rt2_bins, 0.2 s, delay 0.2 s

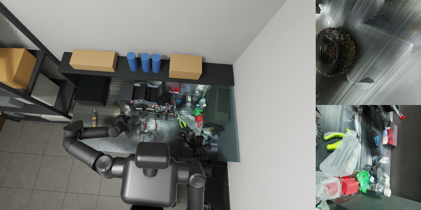R 265 -302 130, 83 6 -56, 8 -100 1, 107. L 333 297 69, 32 27 -91, -64 77 0, 107. Camera 65 -19 1357, 32 1 -95, 8 -100 2

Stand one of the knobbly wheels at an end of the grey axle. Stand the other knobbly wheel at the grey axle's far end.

0 119 146 115 127 127 123 0 128 128 128 128 128 128 0
